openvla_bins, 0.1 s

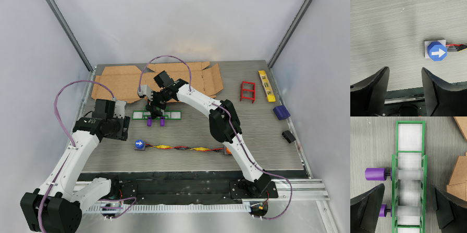R -114 -35 936, -70 37 61, -1 -86 51, 70. L -243 79 799, 8 5 100, 99 13 -9, 51. Camera 853, -2 -50 -87

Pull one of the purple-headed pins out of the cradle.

134 124 118 130 127 129 193 128 128 128 128 128 128 136
